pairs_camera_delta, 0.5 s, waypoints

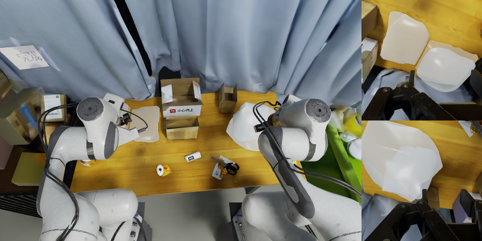R 348 27 917, -6 16 99, -96 25 -10, 50. L -269 26 917, -8 17 98, -91 38 -14, 77. Camera 1127, 0 -51 -86

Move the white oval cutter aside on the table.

R: position x=-66 y=+102 z=+105 rotation rx=-11.7 ry=-7.6 rz=-27.4 grip=+1 | L: position x=+84 y=+103 z=+81 rotation rx=-6.9 ry=-12.1 rz=-37.9 grip=+1
